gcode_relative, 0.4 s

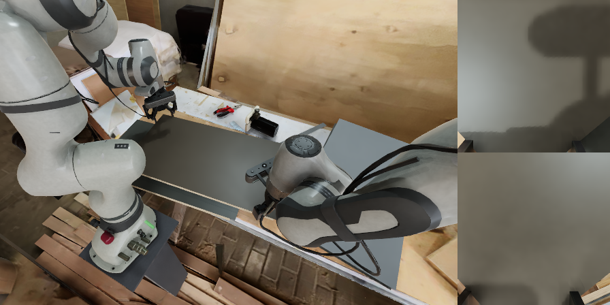R 212 7 87, 5 6 -100, 82 -57 1, 76. L 431 596 89, -6 -8 -100, -82 58 0, 76. Camera -123 -5 744, 59 28 -76, 43 -90 0

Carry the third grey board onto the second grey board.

T1 G91 G1 X38.9 Y-76.4 Z16.1 A0.0 B-0.3 C0.1 S35.8
T2 G91 G1 X35.9 Y-77.3 Z15.2 A0.4 B-0.5 C0.3 S36.2
